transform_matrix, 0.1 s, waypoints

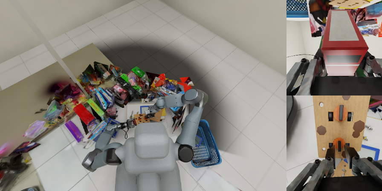R 370 -6 315, -13 44 -89, 94 33 3, 21. L 348 74 272, 27 -96 -9, 96 27 0, 50. Camera -85 35 1647, 47 -1 -88, -3 -100 -1
right matrix: -0.310 0.942 -0.126 0.370 0.833 0.333 0.441 -0.006 0.458 0.032 -0.888 0.315; gripper: 0.021
left matrix: -0.022 0.963 0.268 0.348 0.084 0.269 -0.960 0.074 -0.996 0.001 -0.087 0.272; gripper: 0.050

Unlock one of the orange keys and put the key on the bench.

right matrix: -0.309 0.943 -0.126 0.369 0.833 0.332 0.443 -0.001 0.460 0.032 -0.888 0.306; gripper: 0.020
left matrix: -0.020 0.964 0.267 0.348 0.084 0.267 -0.960 0.074 -0.996 0.003 -0.087 0.272; gripper: 0.009
